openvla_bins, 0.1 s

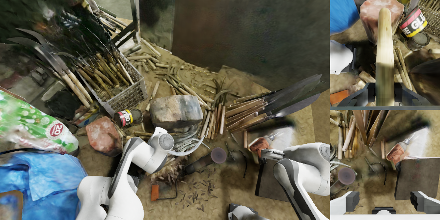R 564 248 802, 0 35 94, 97 22 -9, 78. L -82 207 910, -31 27 91, 30 -88 36, 26. Camera 1159, 1 -38 -92

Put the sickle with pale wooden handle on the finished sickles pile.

128 128 128 128 128 128 255 128 132 139 128 128 128 0
